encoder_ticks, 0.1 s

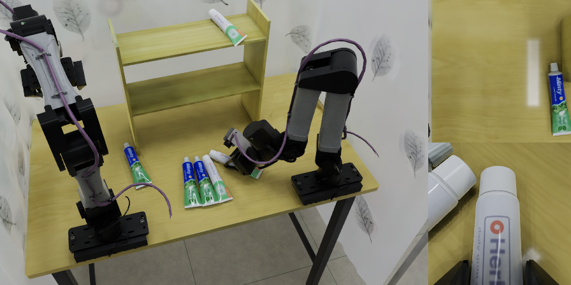R joints 62 94 7 46 12 10, 167 -74 15, 53 54 -66, 72 -70 0, 33. L joints 13 75 90 -80 6 10, 273 354 312, 43 -1 -90, 1 -100 2, 90. Camera -598 202 939, 67 -19 -72, -28 -96 0
2749,3120,2124,2566,2184,2167,33,2191,2901,3073,1139,2113,2164,90

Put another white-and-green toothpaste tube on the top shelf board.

2749,3105,2126,2550,2184,2167,0,2191,2901,3073,1139,2113,2164,90
